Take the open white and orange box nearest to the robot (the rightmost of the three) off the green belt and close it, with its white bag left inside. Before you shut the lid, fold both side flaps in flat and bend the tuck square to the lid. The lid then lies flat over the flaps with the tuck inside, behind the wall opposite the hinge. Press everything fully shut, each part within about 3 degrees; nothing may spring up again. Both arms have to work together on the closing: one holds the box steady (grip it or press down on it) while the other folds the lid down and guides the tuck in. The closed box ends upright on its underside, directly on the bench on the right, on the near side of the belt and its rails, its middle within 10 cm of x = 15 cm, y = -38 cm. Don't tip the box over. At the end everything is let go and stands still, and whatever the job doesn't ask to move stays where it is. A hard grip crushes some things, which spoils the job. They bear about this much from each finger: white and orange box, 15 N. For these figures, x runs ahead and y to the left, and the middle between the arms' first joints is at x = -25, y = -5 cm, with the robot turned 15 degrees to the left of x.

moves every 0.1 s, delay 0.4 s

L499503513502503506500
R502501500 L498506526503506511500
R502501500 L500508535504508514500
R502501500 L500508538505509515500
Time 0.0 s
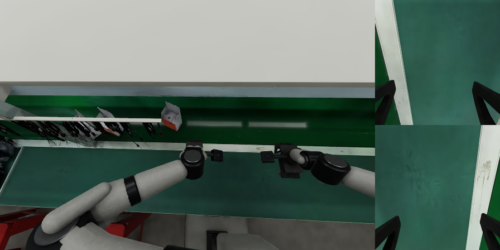C566 R593665278501600498506502600089e645576224 L503663281501600498495498400089e445575232

R502501500 L500508538505509516500
R502501500 L499507538504509516500
L499507538504509516500
L498507539505509516500
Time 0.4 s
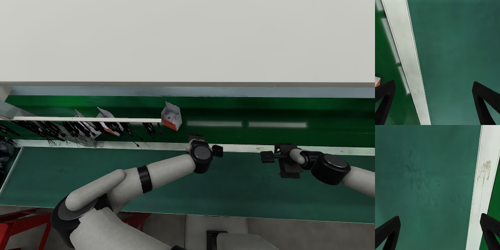C566 R593665278501600498506502600089e645576224 L501665291485599503487501401089e450577241

L499509537504510516500
L498509537504509516500
L496509536504509516500
L495510535504510516500
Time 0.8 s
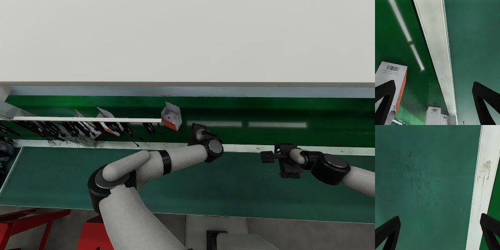C566 R593665278501600498506502600089e645576224 L499669306463592513476504403089e462579253

L492510531503509515500
L491510527503507513500
L491510517502505510500
L492509508501504507500
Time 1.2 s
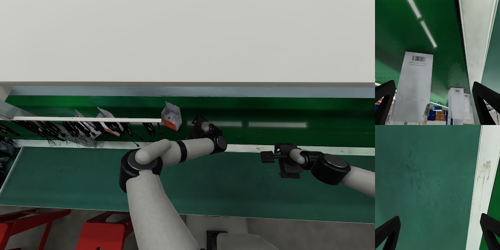C566 R593665278501600498506502600089e645576224 L497672321445580525463503407089e473582261

L496505504500503503500
L499503502
L500502501
hold
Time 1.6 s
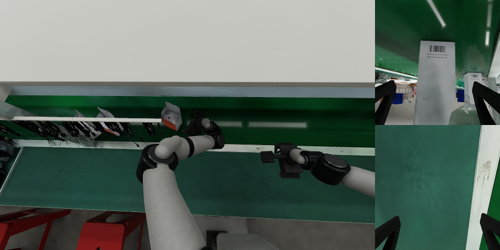C566 R593665278501600498506502600089e645576224 L493675331435568534455501411089e480586264

hold
hold
hold
hold
hold
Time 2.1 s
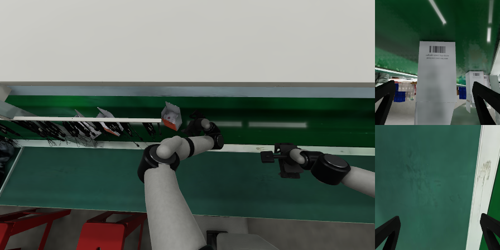C566 R593665278501600498506502600089e645576224 L492676332434567534454500411089e481587264

hold
L493507503
L485515505
L478519506500501500500
L475517508
L476511508500500500495
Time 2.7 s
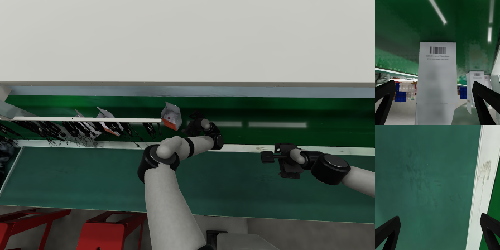C566 R593665278501600498506502600089e645576224 L492676332434567535453500412089e481587264

L480507508500499500495
L486505507500500500494
L490503505500500500494
L495502502500499500495
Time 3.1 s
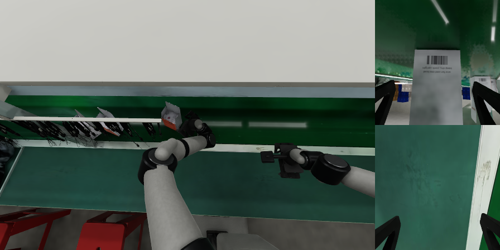C566 R593665278501600498506502600089e645576224 L485683335435567536451500413089e479592263

hold
hold
hold
hold
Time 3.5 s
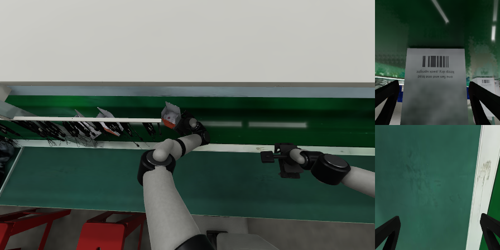C566 R593665278501600498506502600089e645576224 L479685338435567536451500413079e478593263

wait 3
L501500500500500500495
L501499500500500500495
L500499500500500500494
L500500500500501500494
L500500500500500500494
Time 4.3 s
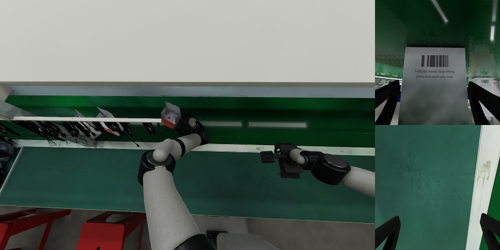C566 R593665278501600498506502600089e645576224 L478685338435567536452500412078e478594263

L500500500500500500494
L500500500500500500494
L500500500500500500495
hold
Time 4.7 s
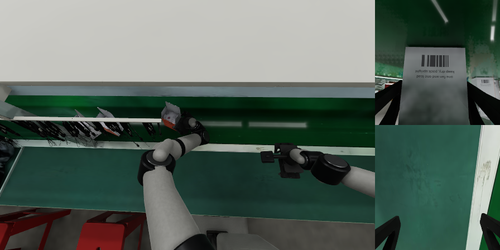C566 R593665278501600498506502600089e645576224 L478685338435566536452500412068e478594263

hold
hold
L500500499500500500507
hold
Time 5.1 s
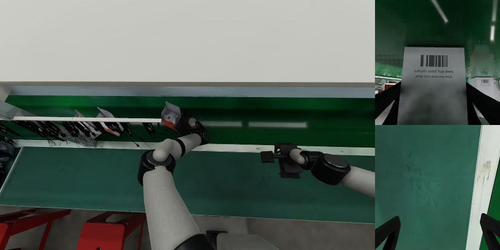C566 R593665278501600498506502600089e645576223 L478685338434566536452500412064e478593263

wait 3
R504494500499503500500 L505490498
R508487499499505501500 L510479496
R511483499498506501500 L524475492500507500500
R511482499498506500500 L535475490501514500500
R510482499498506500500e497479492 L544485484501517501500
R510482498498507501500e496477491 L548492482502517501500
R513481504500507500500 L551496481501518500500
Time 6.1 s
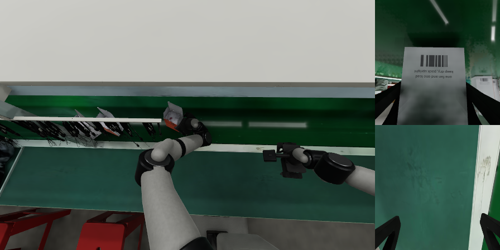C566 R595663277500600497509503600089e645575222 L481683336435567536450499413064e477591263

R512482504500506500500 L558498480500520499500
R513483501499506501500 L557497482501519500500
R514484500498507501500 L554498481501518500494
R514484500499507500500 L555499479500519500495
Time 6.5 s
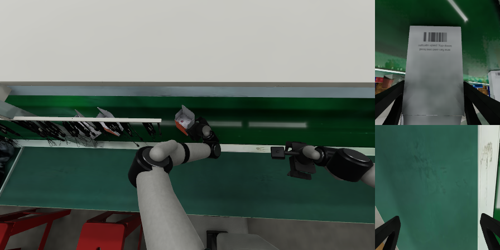C566 R599656276498600493518507598089e644567219 L500677328446567551431499428063e478584262

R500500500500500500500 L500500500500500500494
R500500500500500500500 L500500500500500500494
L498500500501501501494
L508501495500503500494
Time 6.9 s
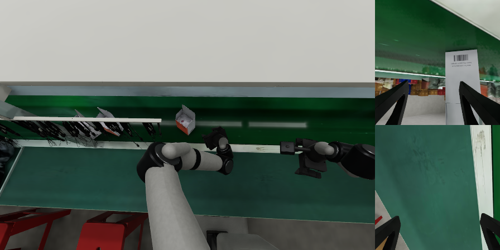C566 R603649276497600493526508596089e644563215 L523677319463567564413500450057e483583264

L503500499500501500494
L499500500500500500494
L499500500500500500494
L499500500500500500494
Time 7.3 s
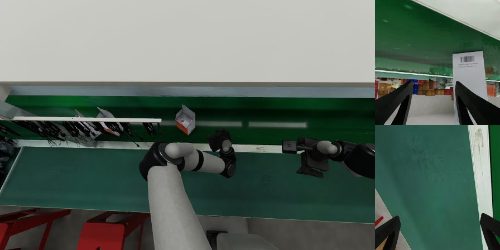C566 R604648277497600493527508596089e644562214 L525677318465567565412500453048e484582264

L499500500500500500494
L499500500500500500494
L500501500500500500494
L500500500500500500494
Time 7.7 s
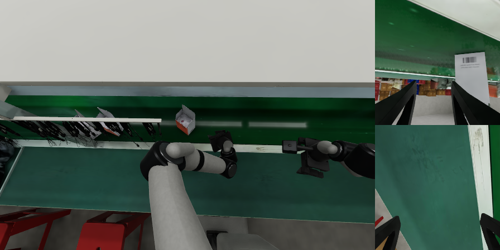C566 R604648277497600493527508596089e644562214 L526677317465567565412500453039e485583264

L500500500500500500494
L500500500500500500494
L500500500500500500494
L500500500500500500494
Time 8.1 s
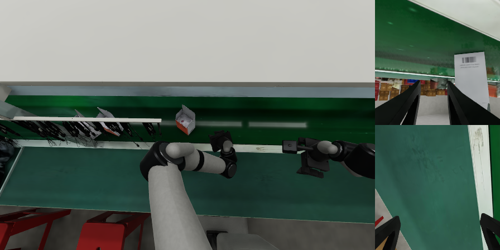C566 R604648277497600493527508596089e644562214 L526677317465567565412500453030e484582264

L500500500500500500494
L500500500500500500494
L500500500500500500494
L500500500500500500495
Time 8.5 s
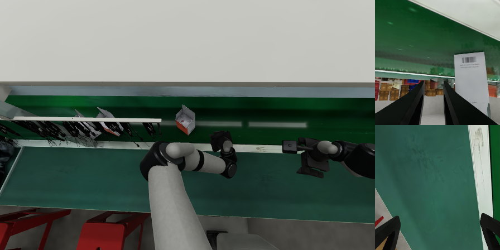C566 R604648277497600493527508596089e644562214 L526677317465567565412500453020e484582264

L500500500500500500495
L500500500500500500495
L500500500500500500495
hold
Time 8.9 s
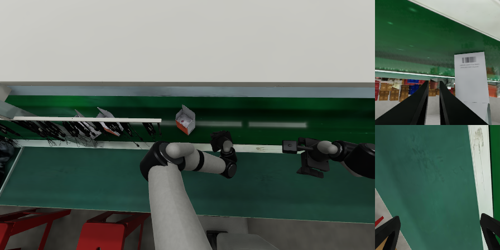C566 R604648277497600493527508596089e644562214 L526677317465567565412500453011e484582264

hold
hold
L489503502500494500540
L478506505500488500540
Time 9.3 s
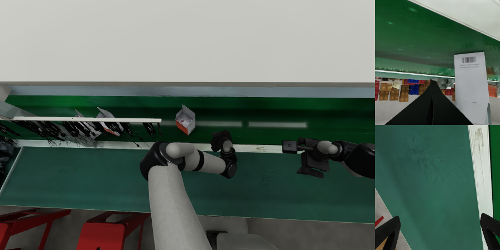C566 R604648277497600493527508596089e644562214 L526677317465567565412500453000e484583264

L466509507500482501540
L462508510500480501540
L464509511500480500540
L464510511500480500533
L466510514500488501517
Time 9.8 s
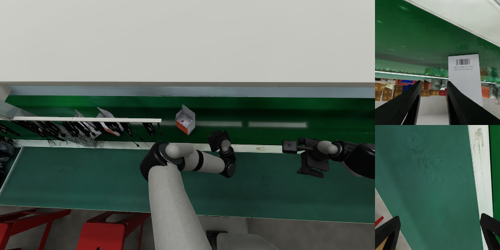C566 R604648277497600493527508596089e644562214 L521678318460567562416500445036e484584264

L469510516499496501507
L474508516499499500496
L478505515
L485503512500499500494
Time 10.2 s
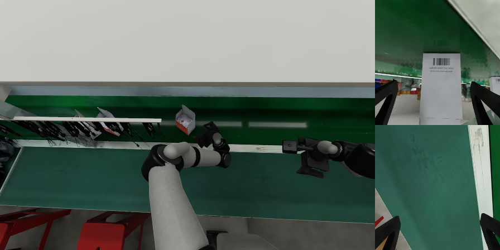C566 R604648277497600493527508596089e644562214 L508682324445567551433500426086e483589264

L489503509
L493502504
L496501502
L498500501
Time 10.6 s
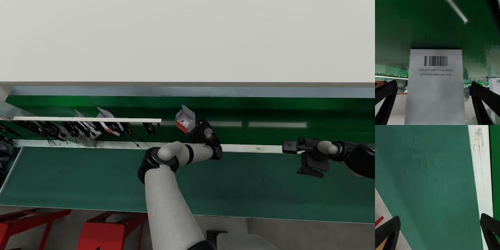C566 R604648277497600493527508596089e644562214 L499684330444567549434500425084e480591263

hold
hold
hold
hold
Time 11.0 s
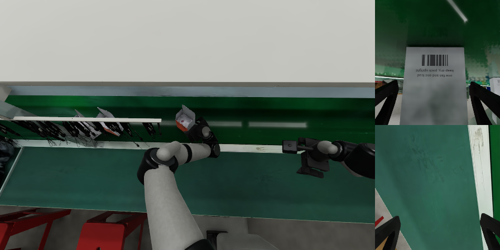C566 R604648277497600493527508596089e644562214 L497685331444566549434499425082e480591263

hold
hold
hold
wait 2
L500500500500500500495
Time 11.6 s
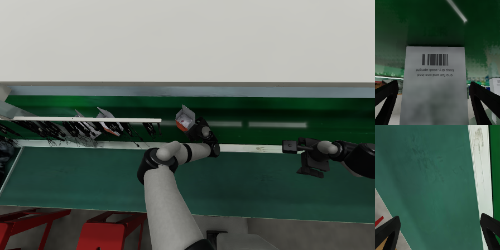C566 R604648277497600493527508596089e644562214 L497685332444567549434500425082e479591263

L500500500500500500495
L500500500500500500494
L500500500500500500494
L500500500500500500494
L500500500500500500494
L500500500500500500494
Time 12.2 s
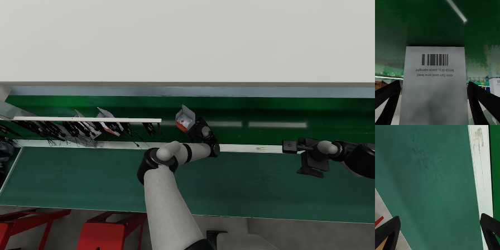C566 R604648277497600493527508596089e644562214 L496685332444567549434500425077e479591263

L500500500500500500494
L500500500500500500494
hold
hold
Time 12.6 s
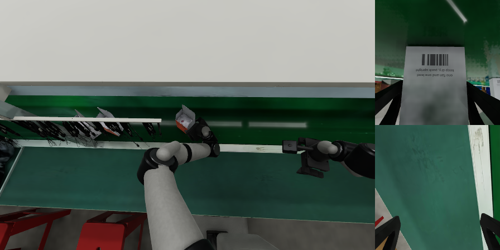C566 R604648277497600493527508596089e644562214 L496685332444567549434500425068e479591263

hold
L501500500500500500507
hold
hold
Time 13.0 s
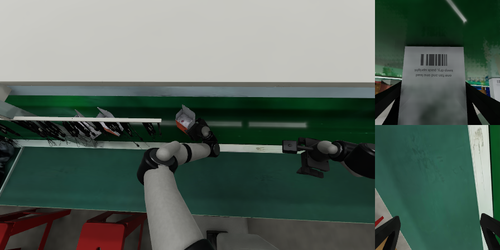C566 R604648277497600493527508596089e644562214 L496685331443567549435500424064e479590263

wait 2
R505496500499502500500 L504489498
R509492499499504500500 L509479497500501500500
R513489500499505500500 L528475490501509500500
R514489500499505501500 L540477485501515500500
R514490501499505501500 L550488479500518500500
R513490500499505500500 L554493480501519500500
R512490500499505500500e495489492 L558495479501519500500
R513490500499505501500e495489491 L559496477501519500500
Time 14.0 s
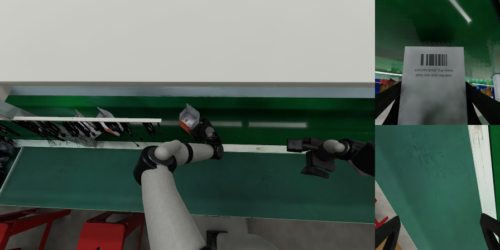C566 R607646276496600491532510594089e644560212 L504679328448567552429499430064e480586263

R513489503500504500500 L559495478501519500500
R511490502500504500500 L559496478501520500500
R513492499499505501500 L559496477500520500500
R515491499498505501500 L558497476500520500500
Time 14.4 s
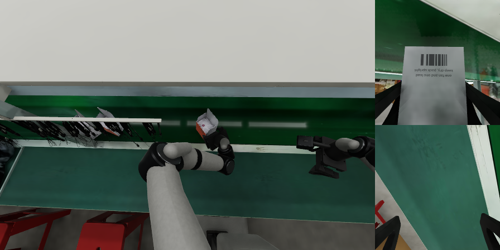C566 R612643275494599489538512592089e643557208 L521678319461568563415499448064e483583264

R515491500499505501500 L559497475501520500500e519506504
R514492501499504500500 L559498474501520500500e519508504
R515493500499504500500 L557500473499519500500
R515493500499504500500 L559499474499520500500
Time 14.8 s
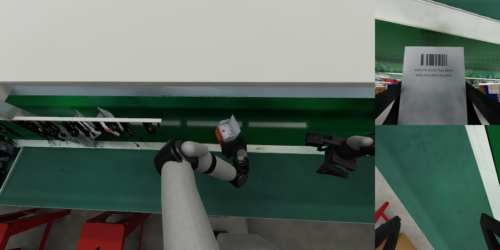C566 R616639275493599489543513589089e642555206 L544677310479567571404500472064e492583266

R516494500499505500500 L560497475500520499500
R516494501499505500500 L560497477501520498500
R516494501499505501500 L561497476501520498500
R516494500499504501500 L560497476501520499500
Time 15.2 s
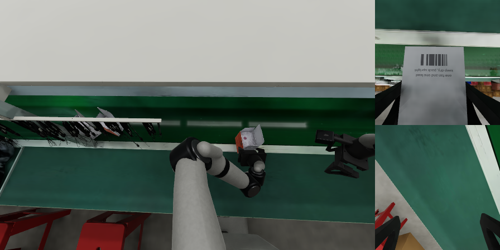C566 R622636274491599487549516585089e642554203 L569678298501568573400498503064e502586268

R516495499499505500500 L561496475501520499500e524511498
R515497499499505500500 L561496474500520498500e524512497
R516498500499505500500 L559499474499519498500
R516499499499505501500 L558499474500519499500
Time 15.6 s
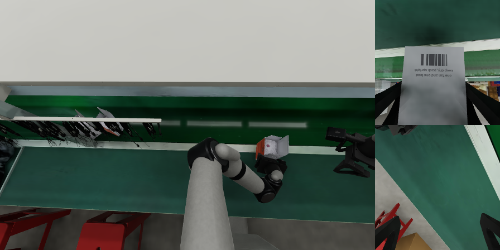C566 R628634274490598486554518582089e642553202 L588678289519568571404499527064e511588268

R515500499499504501500 L554498477501515499500
R515503498498504501500 L551498477500513498500
R514507498498504501500 L543501479500508498500
R513509499499503501500 L537504482500503499500
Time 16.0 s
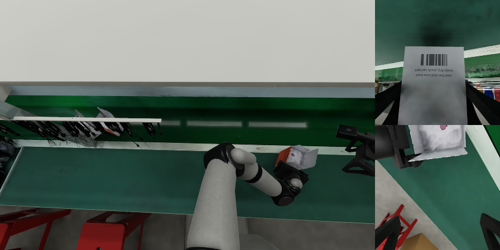C566 R635632274488598486560518578089e642553200 L614678277540568562417499555064e522592266

R509512499 L528508483e514527488
R508514500 L523509486e508529489
R505516499 L513510491
R503517499 L506508496
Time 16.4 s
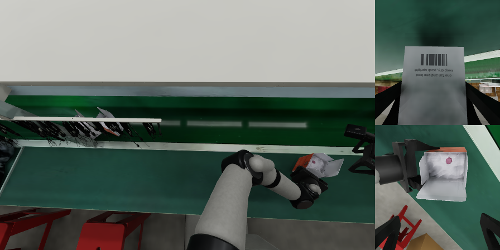C566 R640634274486598485564521574089e642553200 L631679270549567556425500566064e533597261

R501512499 L504503497
R501506499 L502501498e497509498
R499502501 L501500498e497507499
R499502500
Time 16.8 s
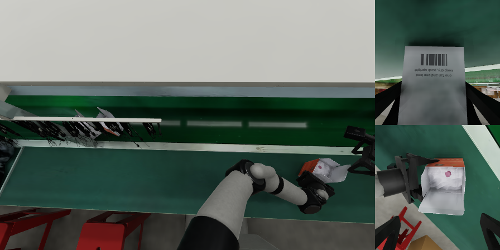C566 R643638274486598486565520573089e643554201 L638684266549568555426500567064e537605257

R499502500
R500502500
hold
hold
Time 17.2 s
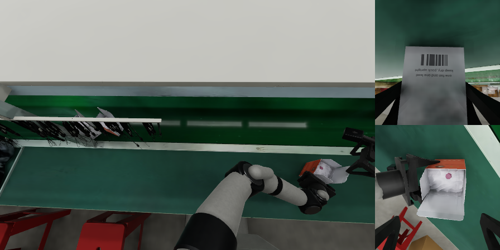C566 R644640273486598485565521573089e643554202 L640684265550567555426500567064e537608257

hold
hold
hold
hold
R500515501
